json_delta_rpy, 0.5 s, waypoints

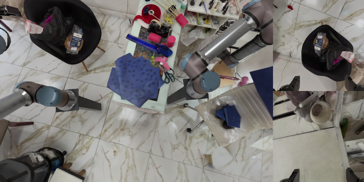R 509 -887 -77, 66 -48 -58, 58 81 0, 88. L 368 533 430, 48 0 -87, 0 100 0, 88. Camera -165 -27 1014, 18 -1 -98, -9 -100 -1

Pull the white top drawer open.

{"right": {"position": {"x": 5.1, "y": -6.4, "z": -2.5}, "rotation": {"roll": -0.5, "pitch": -1.3, "yaw": -7.3}}}
